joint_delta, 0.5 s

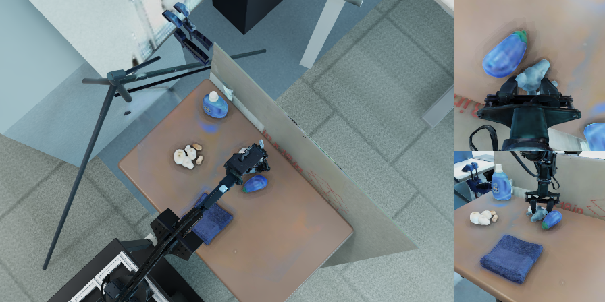R joints 3 48 -33 2 75 -23, 455 25 24, 0 0 -100, -43 90 0, 31. Camera 290 -56 1185, 12 13 -98, 72 -69 0

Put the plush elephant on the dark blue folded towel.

R507282765495452550469
